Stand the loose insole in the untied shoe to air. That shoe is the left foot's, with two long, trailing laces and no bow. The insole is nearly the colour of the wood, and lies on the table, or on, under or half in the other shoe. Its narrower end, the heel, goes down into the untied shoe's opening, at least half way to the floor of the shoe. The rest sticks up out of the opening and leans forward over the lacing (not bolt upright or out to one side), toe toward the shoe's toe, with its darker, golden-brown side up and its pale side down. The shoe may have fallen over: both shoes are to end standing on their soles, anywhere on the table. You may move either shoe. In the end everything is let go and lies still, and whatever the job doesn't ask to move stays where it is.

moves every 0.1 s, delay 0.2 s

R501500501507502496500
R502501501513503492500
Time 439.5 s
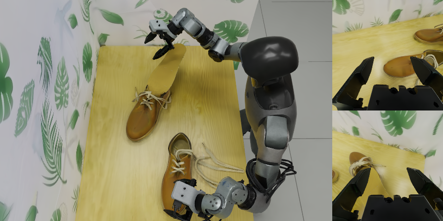C560 R484752457428561468464507593082e549742453 L502755321429561534536491593082e567748317

R504500501518504489500
R505499501518504488500
R507499501518503486500e495473512
R509499501517502485500e495468512
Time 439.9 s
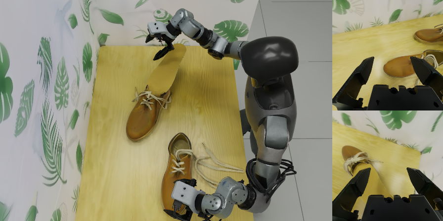C560 R485752457434572480467496594082e548739454 L502755321429561534536491593082e567748317

R512501498514500483500
R513504496512498481500
R516502499511497480500
R517502501510495480500
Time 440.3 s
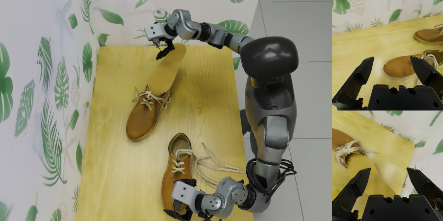C560 R488751458447585498466481592082e546728458 L502755321429561534536491593082e567748317

R519503501507492480500
R519505500505489481500
R518505499502486482500
R517504498500484484500
